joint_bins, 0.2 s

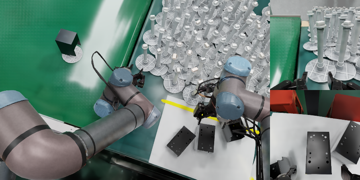R joints 76 -78 107 -99 -94 -10, 450 -299 109, -34 2 -94, 5 100 0, 87. L joints 50 -55 95 -8 73 -9, 682 17 46, 81 -29 -50, -33 -94 0, 44. Camera 154 -44 1099, 38 5 -93, 13 -99 0

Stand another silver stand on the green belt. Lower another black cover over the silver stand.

128 128 128 128 128 128 255 128 128 128 128 128 128 128
